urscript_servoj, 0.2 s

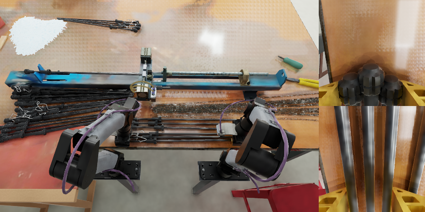R joints -28 73 33 -52 -5 -118, 148 -293 13, 0 10 -100, 100 0 0, 40. L joints -19 68 29 -53 -10 -110, 143 212 13, 2 18 -98, 100 1 3, 55. Camera -173 40 854, 50 1 -87, 1 -100 0
servoj([-0.4840, 1.2824, 0.5702, -0.9023, -0.0880, -2.0599]) # right
rq_move(147) # right
servoj([-0.3301, 1.1866, 0.5046, -0.9255, -0.1778, -1.9174]) # left
rq_move(105) # left

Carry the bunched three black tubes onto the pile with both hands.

servoj([-0.4826, 1.2781, 0.5467, -0.8779, -0.0610, -2.0574]) # right
rq_move(148) # right
servoj([-0.3237, 1.1979, 0.4769, -0.8904, -0.1668, -1.9105]) # left
rq_move(215) # left
